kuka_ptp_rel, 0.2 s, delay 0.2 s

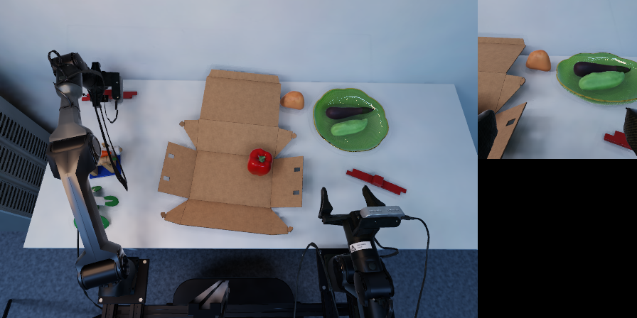R joints 2 -2 1 -5 17 5, 180 -288 166, 97 4 -25, 4 -100 0, 100. L joints 16 150 -141 -6 67 104, 569 427 36, 29 2 -96, 96 5 29, 51. Camera -2 -2 863, 36 -2 -93, -1 -100 2

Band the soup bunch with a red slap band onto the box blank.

L: PTP_REL {A1 0.00, A2 -0.05, A3 0.29, A4 -0.02, A5 -0.24, A6 0.03}
L: GRIP(50.2)
